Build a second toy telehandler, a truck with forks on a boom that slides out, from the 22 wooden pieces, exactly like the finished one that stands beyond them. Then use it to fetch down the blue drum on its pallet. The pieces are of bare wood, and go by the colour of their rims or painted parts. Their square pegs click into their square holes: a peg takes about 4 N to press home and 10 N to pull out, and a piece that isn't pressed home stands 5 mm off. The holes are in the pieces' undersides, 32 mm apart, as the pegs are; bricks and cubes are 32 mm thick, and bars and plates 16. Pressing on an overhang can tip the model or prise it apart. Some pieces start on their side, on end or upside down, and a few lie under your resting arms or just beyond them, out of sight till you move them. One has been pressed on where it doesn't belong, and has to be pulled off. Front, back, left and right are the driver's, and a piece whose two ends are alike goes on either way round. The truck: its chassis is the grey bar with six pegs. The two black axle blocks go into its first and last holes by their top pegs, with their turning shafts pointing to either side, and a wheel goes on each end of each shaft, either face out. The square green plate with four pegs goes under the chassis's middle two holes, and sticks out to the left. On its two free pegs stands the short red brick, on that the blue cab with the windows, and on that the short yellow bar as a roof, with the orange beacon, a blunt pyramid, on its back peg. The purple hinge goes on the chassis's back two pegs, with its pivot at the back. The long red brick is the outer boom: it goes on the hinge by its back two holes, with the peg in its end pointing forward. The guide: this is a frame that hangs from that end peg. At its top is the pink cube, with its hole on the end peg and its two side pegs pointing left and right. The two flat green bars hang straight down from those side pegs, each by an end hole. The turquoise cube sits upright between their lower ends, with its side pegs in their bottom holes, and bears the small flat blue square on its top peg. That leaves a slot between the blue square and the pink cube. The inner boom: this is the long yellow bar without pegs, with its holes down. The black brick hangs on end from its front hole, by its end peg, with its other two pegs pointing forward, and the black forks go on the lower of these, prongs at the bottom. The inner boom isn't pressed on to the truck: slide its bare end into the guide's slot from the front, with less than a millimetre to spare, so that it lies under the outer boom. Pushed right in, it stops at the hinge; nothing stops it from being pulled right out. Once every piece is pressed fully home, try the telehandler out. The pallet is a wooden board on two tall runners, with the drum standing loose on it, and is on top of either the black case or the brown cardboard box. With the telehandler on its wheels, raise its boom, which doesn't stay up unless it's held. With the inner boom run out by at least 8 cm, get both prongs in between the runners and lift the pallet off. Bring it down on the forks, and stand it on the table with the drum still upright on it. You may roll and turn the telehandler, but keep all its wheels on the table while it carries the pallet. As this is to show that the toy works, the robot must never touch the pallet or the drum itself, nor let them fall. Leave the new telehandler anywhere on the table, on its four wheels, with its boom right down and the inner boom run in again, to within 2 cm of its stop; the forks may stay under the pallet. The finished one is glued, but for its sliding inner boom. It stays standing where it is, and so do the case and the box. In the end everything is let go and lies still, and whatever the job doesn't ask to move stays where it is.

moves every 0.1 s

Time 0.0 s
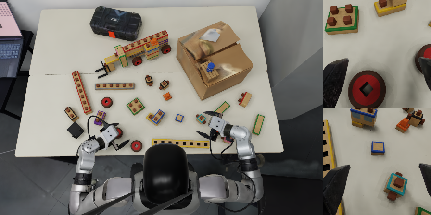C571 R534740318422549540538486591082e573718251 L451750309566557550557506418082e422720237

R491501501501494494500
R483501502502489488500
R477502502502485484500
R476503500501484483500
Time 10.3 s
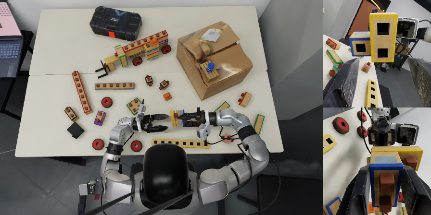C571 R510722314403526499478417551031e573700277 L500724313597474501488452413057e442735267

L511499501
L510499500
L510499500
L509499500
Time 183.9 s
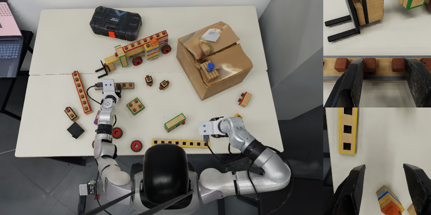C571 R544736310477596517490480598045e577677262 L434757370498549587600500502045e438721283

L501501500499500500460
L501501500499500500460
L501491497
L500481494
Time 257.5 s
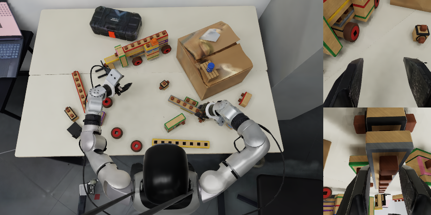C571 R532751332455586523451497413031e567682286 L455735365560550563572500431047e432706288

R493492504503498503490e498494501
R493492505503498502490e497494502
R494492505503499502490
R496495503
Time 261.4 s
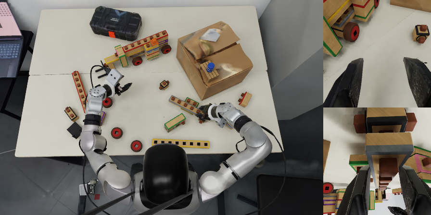C571 R532750331450582526450497413031e568680284 L455735365560550563572500431047e432706288

R496495504503499501490
R497496503
R497497502
R499498501
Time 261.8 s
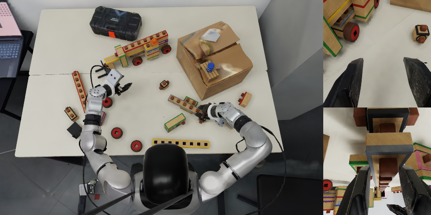C571 R531749332449582527451498413031e568680284 L455735365560550563572500431047e432706288

hold
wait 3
R502500498501500501490
R504499497502501503490
R503501497
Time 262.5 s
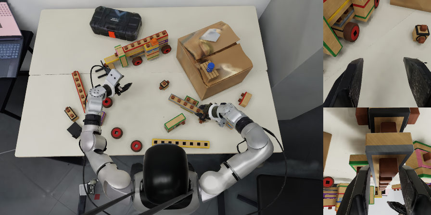C571 R532748332447580529451499413031e569680283 L455735365560550563572500431047e432706288

R501503497
R500506498
R501508498
R501507498e496499505
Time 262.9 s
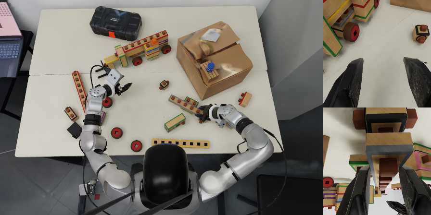C571 R532749331446579529451499413031e569681283 L455735365560550563572500431047e432706288

R502504499e496497504
R502504498
R503504498
R502504498
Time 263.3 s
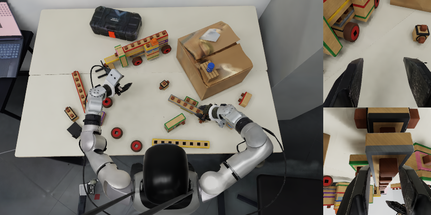C571 R532749331446579529452500412031e568680284 L455735365560550563572500431047e432706288

R502504498
R502504498
R501503498
hold
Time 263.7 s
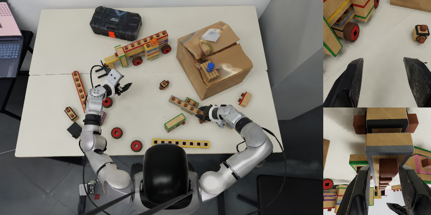C571 R533751331447580528451498413031e568680284 L455735365560550563572500431047e432706288

hold
hold
R501505498
R502510496
R502510497499500500490
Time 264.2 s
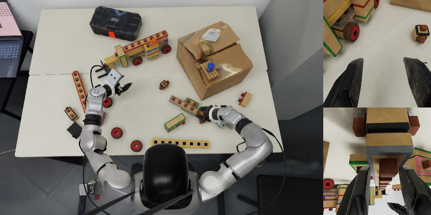C571 R533752331446579529450498413031e568681284 L455735365560550563572500431047e432706288

R503510495498499498490
R505510493497499497490
R505509493497500498490
R505509493497500498490
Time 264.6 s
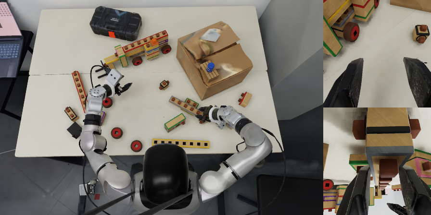C571 R533752331446579529450498413031e568681284 L455735365560550563572500431047e432706288

R505509493497500498490
R504509493497500498490
R505509493497500498490
R502504497499500499490
R500499500500500500490
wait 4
R500494500 L514505501497499500500
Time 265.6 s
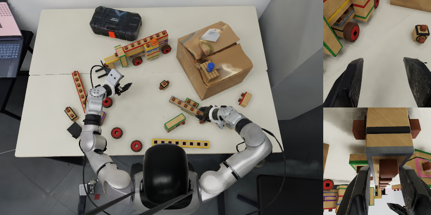C571 R533752331446579529450498413031e568681284 L455735365560550563572500431047e432706288

R500487500 L528511502494499500500
R499483500 L535513502492499501500
R491483508501503500490 L537512502492498500500
R484483516502506499490 L537513503491495500500
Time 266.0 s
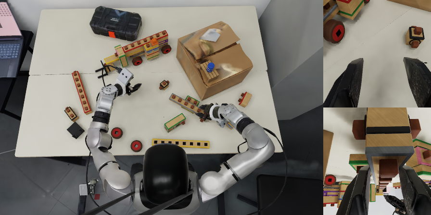C571 R532747332447579531448499414031e568678283 L467740366558556559574495433047e437707291

R481482521503508499490 L536513502491495499500
R478485522502511500490 L521507501494496500500
R477490521502512501490 L507503501497498500500
R477492519501512502490 L501500500
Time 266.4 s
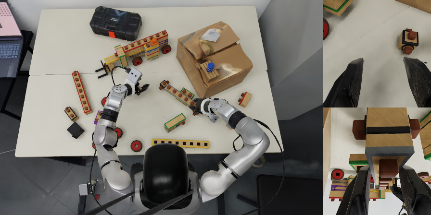C571 R524743339452579539439502421031e564676287 L473743366556560558576491436047e441708293

R484492516502509501490 L503498501
R488497513501508501490 L503498500
R489501510500507502490 L503498500
R489503508500507502490 L503499500
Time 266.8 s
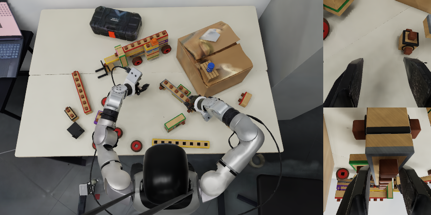C571 R520743342456579542432501427031e561677290 L473743367556560558577491436047e441708293

R492503507500506502490 L502499500
R492502506500505502490 L502499500
R493502506500504502490
R492502506501504502490
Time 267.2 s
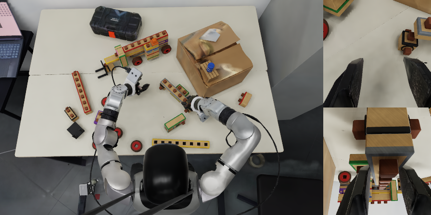C571 R517746343457579543428499431031e559678292 L474743367556560558576490436047e441708293

R493502506501504501490
R494499505501503501490
R496497505
R498497504
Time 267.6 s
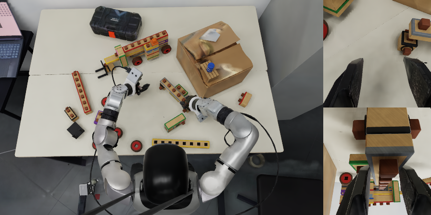C571 R516747344458579544426499433031e558679293 L474743366556559558576490436047e441708293

R498497503
R498497503
R498497503
R498498502
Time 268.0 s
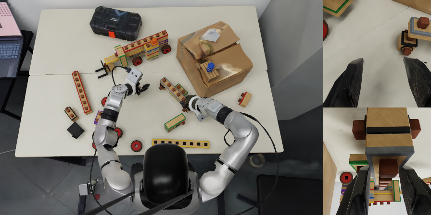C571 R516746344458579545426499433031e558679293 L474743366556559558576490436047e441708293

R499498501
R499498501
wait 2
R500503501
R500506501
R501507500
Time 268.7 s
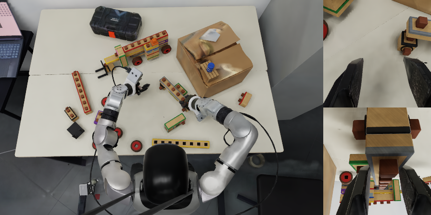C571 R515747345458578545425498433031e558680294 L474743366556559558576490436047e441708293

R502507500
R502507500
R502507500
R502506499
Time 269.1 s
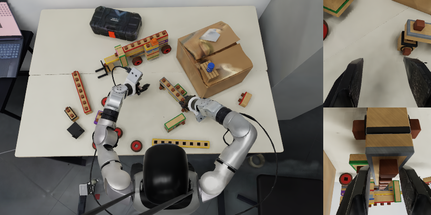C571 R515748345457578545425497434031e558681294 L474743366556559558576490436047e441708293

R502507499
R503508500
R503507500
R503504500
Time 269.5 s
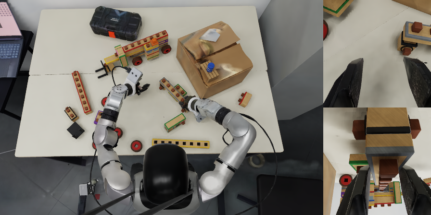C571 R515750345457578546425498434031e557682294 L474743366556559558576490436047e441708293

R503503499
R503504498
R502504498
R502503499
R502503499
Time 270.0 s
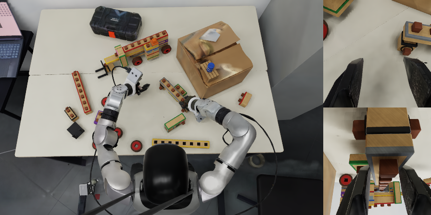C571 R515750345457578546425498434031e557682294 L474743366556559558576490436047e441708293

R502503498
R502502498
R502502498
R501502498
R501502498
R501502498
R501502499
R501502499
R501502499
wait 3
R501498500
R500495499
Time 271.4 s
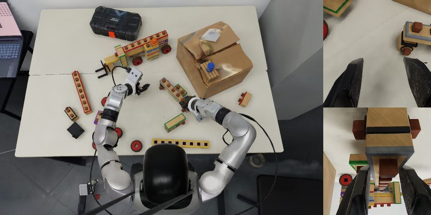C571 R515750345457578546426499433031e557682294 L474743366556559558576490436047e441708293

R500495499
R499495500
R497493503
R497493503
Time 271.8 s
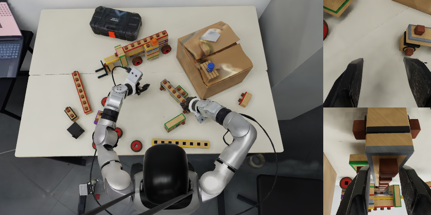C571 R517751344459580544425499433031e558681294 L474743366556559558576490436047e441708293

R497493503
R496493503
R496493504
R497494504
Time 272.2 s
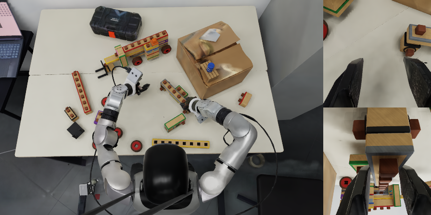C571 R517750343459580544426499433031e558681294 L474743366556559558576490436047e441708293

R497495504
R498497502
R499498502
hold
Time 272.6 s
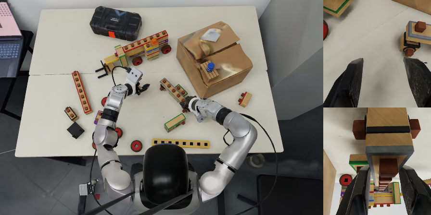C571 R516749344458579545426499433031e558681294 L474743366556559558576490436047e441708293

hold
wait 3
R500500500499500499490
R499501500
R500502500
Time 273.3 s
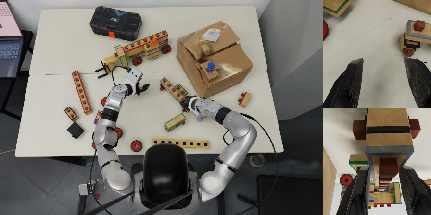C571 R516749345459579545425499433031e557681294 L474743366556559558576490436047e441708293

R500503500
R501505500
R500507499
R500505499
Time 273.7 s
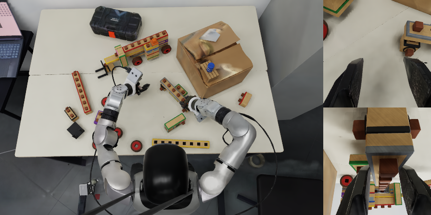C571 R516750345459579545425499434031e557681294 L474743366556559558576490436047e441708293

R500504499
R501504498
R501503498
R501503498
R501503498
R501503498
R501503498
R501503498
R501503498
R501503498
R501502498
R501502498
R501502499
R501502499
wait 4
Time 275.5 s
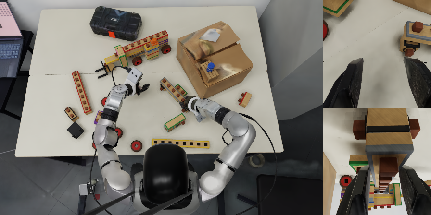C571 R516751345458579545425499433031e557682294 L474743366556559558576490436047e441708293

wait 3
R500496499499500499490
R501492498
R501493497
R501495497
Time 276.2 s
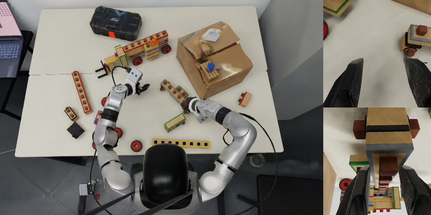C571 R517751343461582542426499433031e557681294 L474743366556559558576490436047e441708293

R498494501
R497492504
R496493505
R496493505
R496492505
R496492505
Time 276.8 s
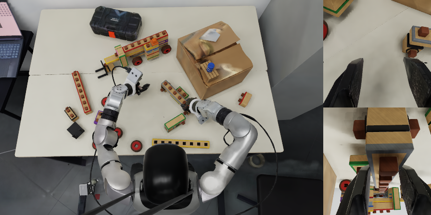C571 R517751342461582542426499433031e558680294 L474743366556559558576490436047e441708293

R497493505
R497494504
R498496503
R498497502
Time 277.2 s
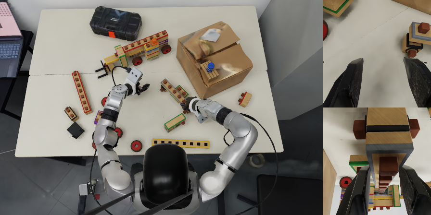C571 R517749343460580544426499433031e558680294 L474743366556559558576490436047e441708293

R499499501
hold
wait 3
R501500500499499499490
R501501501498499499490
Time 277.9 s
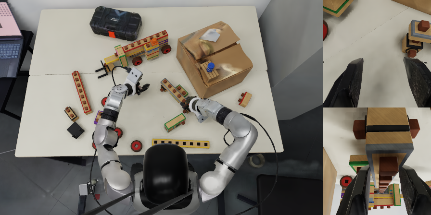C571 R517749343460580544426499433031e558680294 L474743366556559558576490436047e441708293

R501502500
R501503500
R501505499
R501507498
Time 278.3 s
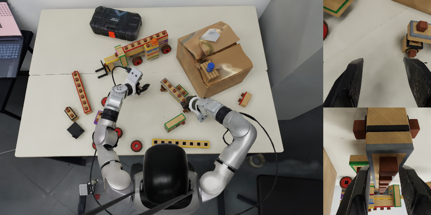C571 R517750344460581543426499433031e557680294 L474743366556559558576490436047e441708293

R500506498
R501504499
R501503499
R502503499
R501503498
R501503498
R501503498
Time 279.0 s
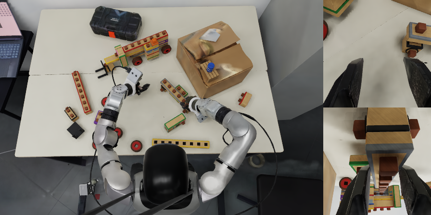C571 R517750344459581543426498433031e557681294 L474743366556559558576490436047e441708293

R501503498
R501503498
R501502498
R501502498
R501502498
R501502498
R501502498
R501502499
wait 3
R501498498499500499490
R501494497
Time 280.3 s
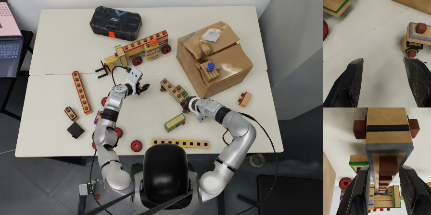C571 R517750344460581543426499433031e557681294 L474743366556559558576490436047e441708293

R501494496
R501495497
R499495499
R497493503
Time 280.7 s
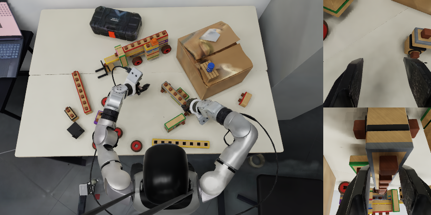C571 R518751341461583540426498432031e558680294 L474743366556559558576490436047e441708293

R497493505
R497493505
R497493505
R497493505
R497493505
R497494504
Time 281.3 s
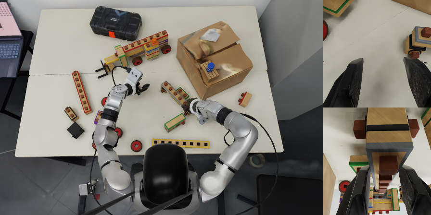C571 R518750341461583541426498432031e558680293 L474743366556559558576490436047e441708293

R498495503
R498497502
R498498501
hold
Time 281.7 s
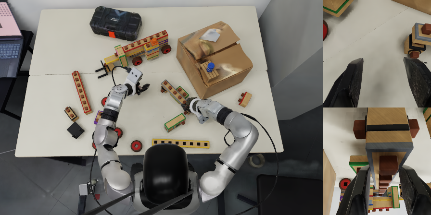C571 R518749342460582542426499432031e558679293 L474743366556559558576490436047e441708293

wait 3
R500501501499501499490
R501501501498501499490
R502502501
R502502501
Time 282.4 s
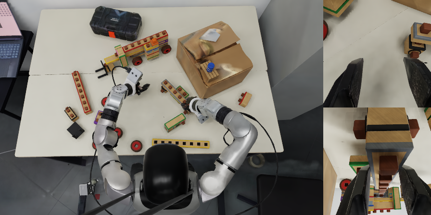C571 R517749342461582541426499433031e557679294 L474743366556559558576490436047e441708293

R501504500
R501507500
R502506500
R502504499
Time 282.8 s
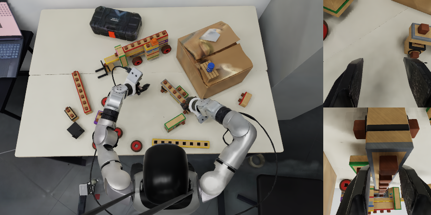C571 R517750343461582542426498433031e557680294 L474743366556559558576490436047e441708293

R503504498
R502503498
R503503498
R503504498
R502503498
R502503498
R502503498
R502503498
R502503498
R502502499
R502502499
R501502499
R501502499
R501501499
hold
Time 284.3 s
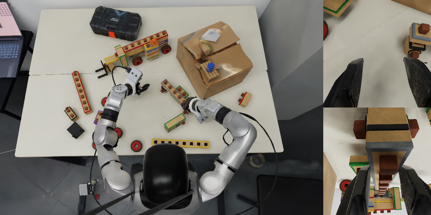C571 R517750343461582541426498433031e557680294 L474743366556559558576490436047e441708293

hold
hold
hold
hold
R500496500500499499490
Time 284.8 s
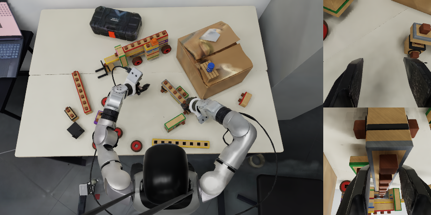C571 R518751342461582541425498433031e557680294 L474743366556559558576490436047e441708293

R500492499499498498490
R501493497
R500495497
R498496499
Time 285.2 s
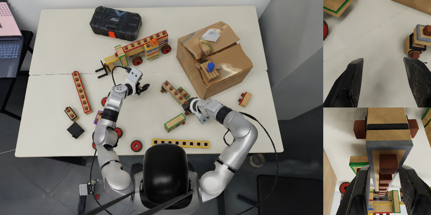C571 R519750341463584539426499433031e557679294 L474743366556559558576490436047e441708293

R498496501
R498496502
R498496502
R498496502
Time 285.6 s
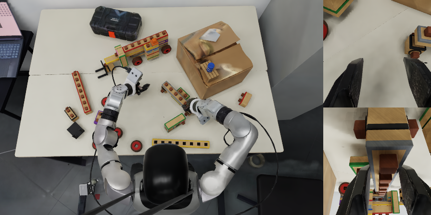C571 R519750340463585538426499432031e557679293 L474743366556559558576490436047e441708293

R498496503
R498496503
R498497503
R499498502
R499498502
R499498502
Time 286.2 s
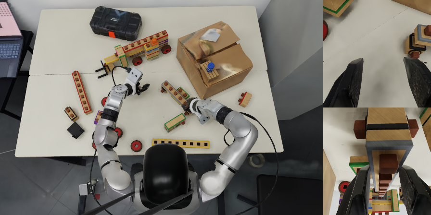C571 R518749341463584539427499432031e557678293 L474743366556559558576490436047e441708293

hold
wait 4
R500501500499500500490
R500501500498500499490
R500502500
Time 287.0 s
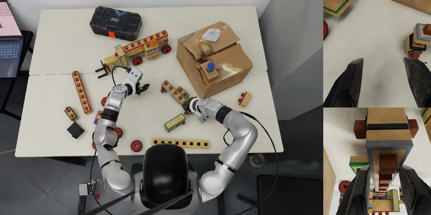C571 R518749341463584539427499432031e557678294 L474743366556559558576490436047e441708293

R500503499
R500505499
R500507499
R500506499
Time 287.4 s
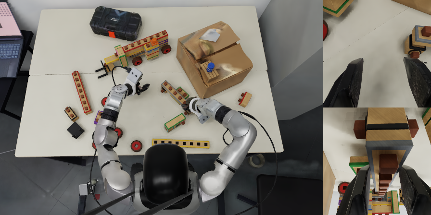C571 R518750342463584539427499432031e557679294 L474743366556559558576490436047e441708293

R501504499
R501504498
R501503498
R502503498
R501503498
R501503498
R502503498
R501503498
R501503498
R501502498
R501502498
R501502498
R501502498
R501502498
R501502498
R501501498
hold
